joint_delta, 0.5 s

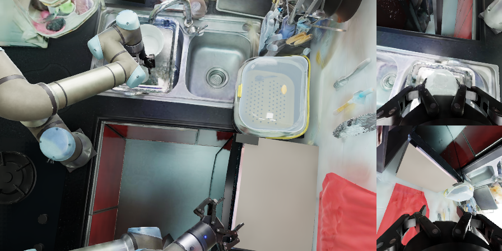R joints 64 -145 136 -136 -69 -15, 372 -233 597, 84 -1 -54, 0 100 -1, 87. L joints 94 -82 120 -120 -103 -52, 414 411 254, -14 -24 -96, -85 52 0, 73. Camera 305 -102 1660, 10 15 -98, 82 -57 0

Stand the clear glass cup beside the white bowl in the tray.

R500500500500500500501 L515540482477500500460
